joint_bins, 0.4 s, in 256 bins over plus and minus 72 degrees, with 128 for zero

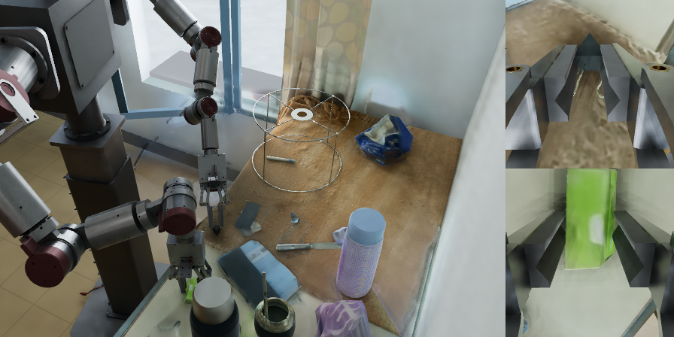R joints 125 -71 -96 -77 26 109 99, 356 -343 19, 0 1 -100, -98 -18 0, 32. L joints 36 93 16 -53 -15 12 -60, 363 -122 31, 23 -71 -67, -95 -31 1, 16. Camera 650 -1019 1041, -15 75 -65, 98 19 0

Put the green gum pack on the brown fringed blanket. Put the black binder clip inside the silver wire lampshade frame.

144 114 119 134 121 137 133 0 140 107 108 81 152 171 119 0
